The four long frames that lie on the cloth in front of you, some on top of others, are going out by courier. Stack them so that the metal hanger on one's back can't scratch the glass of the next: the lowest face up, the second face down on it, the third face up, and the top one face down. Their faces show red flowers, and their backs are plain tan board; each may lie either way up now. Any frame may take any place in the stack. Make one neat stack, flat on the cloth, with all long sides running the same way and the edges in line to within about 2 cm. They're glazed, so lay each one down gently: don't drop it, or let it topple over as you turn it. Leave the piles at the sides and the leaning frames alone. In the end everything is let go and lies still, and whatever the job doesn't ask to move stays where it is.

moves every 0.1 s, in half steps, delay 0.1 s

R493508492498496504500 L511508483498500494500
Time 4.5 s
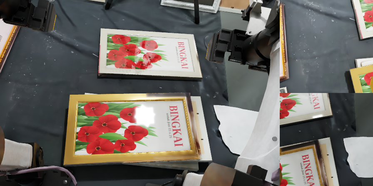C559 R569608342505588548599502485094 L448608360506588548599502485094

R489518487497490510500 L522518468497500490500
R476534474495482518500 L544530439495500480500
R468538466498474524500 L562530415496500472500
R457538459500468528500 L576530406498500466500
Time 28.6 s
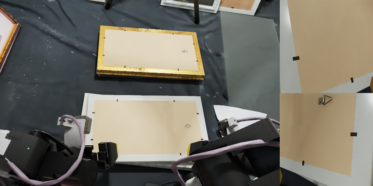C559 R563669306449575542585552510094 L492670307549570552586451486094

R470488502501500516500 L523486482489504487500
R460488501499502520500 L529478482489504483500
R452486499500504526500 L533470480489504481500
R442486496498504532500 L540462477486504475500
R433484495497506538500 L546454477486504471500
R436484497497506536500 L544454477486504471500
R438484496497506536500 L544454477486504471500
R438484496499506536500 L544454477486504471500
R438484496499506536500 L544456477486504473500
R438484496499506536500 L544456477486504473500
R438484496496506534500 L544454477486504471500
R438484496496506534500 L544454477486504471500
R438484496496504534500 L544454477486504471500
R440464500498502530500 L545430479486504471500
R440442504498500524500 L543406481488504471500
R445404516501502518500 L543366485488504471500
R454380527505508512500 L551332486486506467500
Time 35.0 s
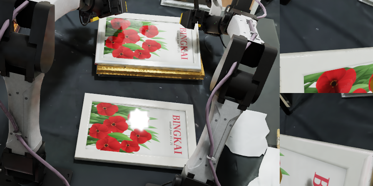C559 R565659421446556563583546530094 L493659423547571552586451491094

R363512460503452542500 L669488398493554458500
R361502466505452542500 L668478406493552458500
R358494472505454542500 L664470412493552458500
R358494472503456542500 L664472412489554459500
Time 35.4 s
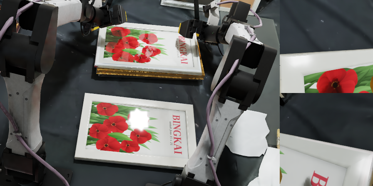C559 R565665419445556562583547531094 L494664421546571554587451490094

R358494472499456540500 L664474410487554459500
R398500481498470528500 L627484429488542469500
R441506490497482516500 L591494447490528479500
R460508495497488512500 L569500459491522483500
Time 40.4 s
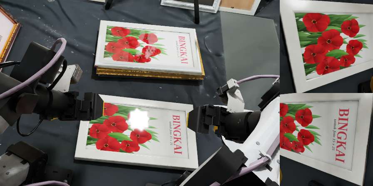C559 R558649315454583533588548501094 L481650322548584526588453489094

R494588468481528513500 L495592486477468486500
R493588464483526513500 L497592480479470485500
R493584462489516509500 L504586472485480491500
R493578462492504505500 L510576465492490495500
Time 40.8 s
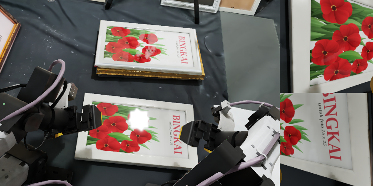C559 R556665309453582532583553484094 L481666319550583525585447506094

R496560472 L508558473496496498500
R499546480 L499544486498492502500
R501524492 L494524502502490504500
R502512496 L493512509502492504500
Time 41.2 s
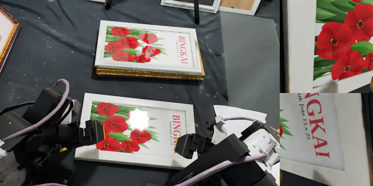C559 R555673305452583530582554482094 L483674313553583520583445506094

R504506500 L493504513504492504500
R504506500 L493502513504494504500
R504504500 L493502511504494504500
R502504500 L493502511504496504500
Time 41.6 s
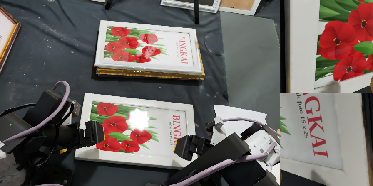C559 R555673305452583530583554483094 L483674313552583521583445508094

L493502511504496504500
L496502506
L496502504
hold
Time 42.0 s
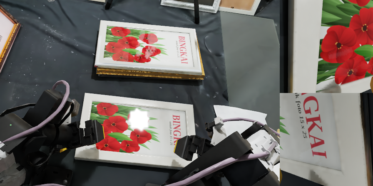C559 R555673305452583530583554484094 L482675314551583523584447508094

hold
hold
R490502501498490498500 L509500489500510500500
R480504499496480498500 L519498479502520500500
R474502498496476498500 L524498468502528500500
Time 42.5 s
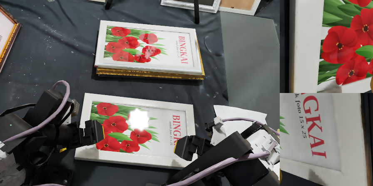C559 R554674305452583528584553487094 L483675313551583522584447505094

R472500496494478500500 L526498464502532500500
R470496498499488508500 L524492474500522494500
R466492500501496516500 L523488482497514490500
R458486501502504524500 L531476484493512480500
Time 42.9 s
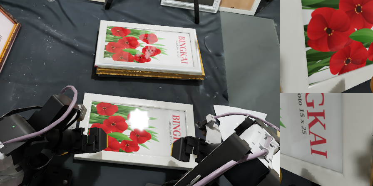C559 R554675304453586522587549494094 L485675310552584518585448496094

R448484502504508532500 L537468481490512475500
R438480504505512540500 L547456479488514467500
R428476503505514546500 L556446474487518459500
R430458507511516545500 L558428472485522459500
R437438512517518541500 L558412470481524461500
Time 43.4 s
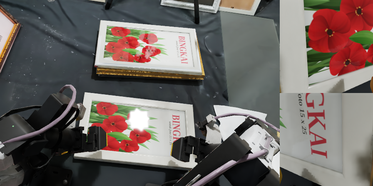C559 R553674304452585522586551492094 L484675311552584519585448499094

R441414518526518534500 L562382472477526460500
R450394532538516525500 L570354475477528454500
R455376547548514521500 L575334479490530451500
R456364557549512517500 L575326481502532450500
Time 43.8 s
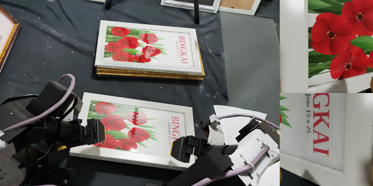C559 R552664303455584530586550491094 L483665312548586515587450504094

R455358569552508522500 L576326493510532449500
R451356578550504529500 L575330505515532451500
R447364578549502537500 L571346513515532455500
R443368578551500542500 L569358517515534457500
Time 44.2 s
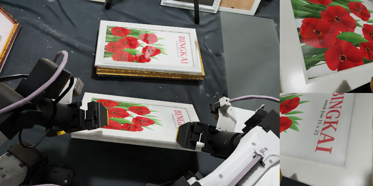C559 R554647311463581545591541500094 L485647318552582523585447497094

R441378576553496546500 L570370519515534457500
R439380576557492546500 L572376521515536457500
R439384572559488546500 L574382519517538457500
R439386567562484548500 L576386519517540457500
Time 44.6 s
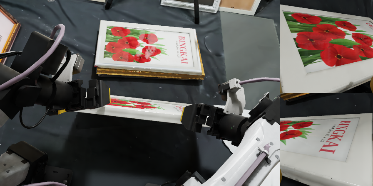C559 R555637322461571559590542509094 L486637328553579531584447492094

R436378559558480548500 L575380513517540457500
R434366553555476546500 L575370509515540457500
R433338541545476543500 L576342499511540457500
R430314531537474543500 L575320489505542458500
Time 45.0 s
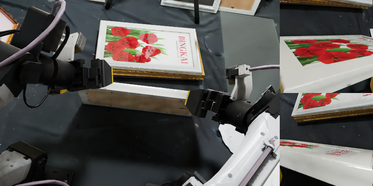C559 R555627330457559569589543518094 L487628337552577536585448489094

R430304527531474542500 L577308487503542458500
R430308527531472540500 L579310488505542456500
R434350557527468540500 L593354513503538456500
R436388585525464540500 L605398537503536456500
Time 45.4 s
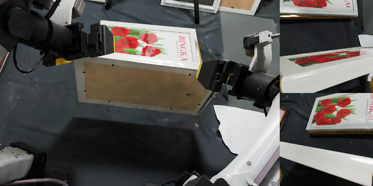C559 R557607336454556569587543523094 L487606343552576538585448487094

R437422605519462543500 L612436552497534458500
R431434607513460545500 L616450558495534458500
R428430609513460543500 L620448558495532458500
R424426612515458543500 L624446557497532458500
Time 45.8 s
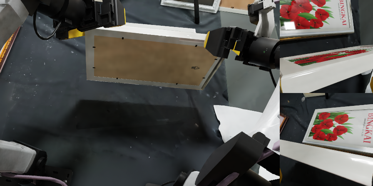C559 R562608358450556566585544528094 L493607362551576540585449489094

R415434600517458543500 L624452549497532458500
R408442591517458543500 L623462541497532458500
R396464561515460541500 L614482518495536458500
R387480542513462541500 L606494502495538458500
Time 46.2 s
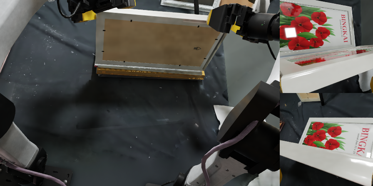C559 R567612377447555564584545530094 L497611378549576542586449492094

R376478539511462541500 L602492501499540458500
R371480543505460544500 L605496505499542460500
R365474570501458544500 L610490526501546462500
R360456590503458542500 L617482540503550462500
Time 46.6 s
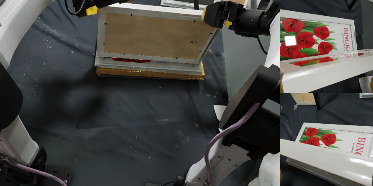C559 R565616388446554564583545533094 L496616389548573548586449493094

R359464600501460540500 L628476553503552462500
R353472603501460540500 L636478555499556460500
R346488595501458538500 L642494548497556458500
R342500587501456538500 L647504542497558458500
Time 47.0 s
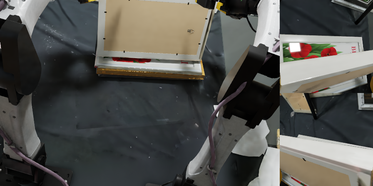C559 R565622410445555563583546532094 L495622410547573550586450492094

R338522564503456538500 L650524517499558458500
R337542546505456538500 L652540499499558458500
R336560512501456540500 L652558465497558458500
R337582488497454540500 L652580441493558458500
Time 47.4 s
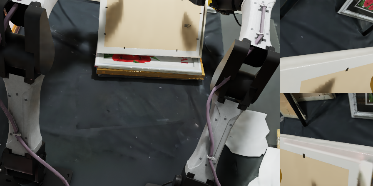C559 R565634424446553566583543534094 L495633425548570554586450489094

R335580468491454541500 L649582421487556461500
R337558457489456541500 L650562413485556461500
R339504463497456540500 L651508421491556461500
R339470465499456540500 L653474427495556458500
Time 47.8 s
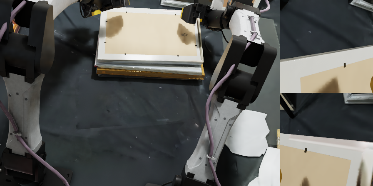C559 R564654423445555563583546532094 L495651423547572550586450491094

R339450469501454540500 L654458431497554458500
R339444469501454540500 L654456431497554458500
R339442469501454540500 L652454431497554458500
R340442471503454540500 L654454431497556458500
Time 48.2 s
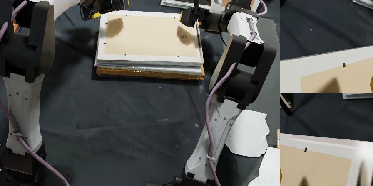C559 R564655423446555563583546532094 L495652423548572551586450490094

R340442471503454540500 L652454431495554458500
R340442471503454540500 L652454431495554458500
R347460459503456540500 L657470421497556458500
R354478446501458540500 L660486412497558458500
R355488438499460540500 L660494406495560460500
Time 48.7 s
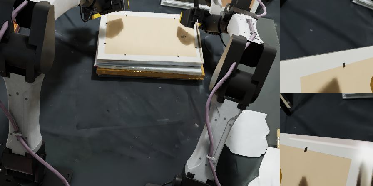C559 R564659421446556563583546531094 L495655423548572551586450490094

R360476444503460540500 L662484406495560460500
R360474452501460540500 L662476414497558458500
R359484456495460540500 L662484412495558460500
R359486460493460541500 L660486410489558461500
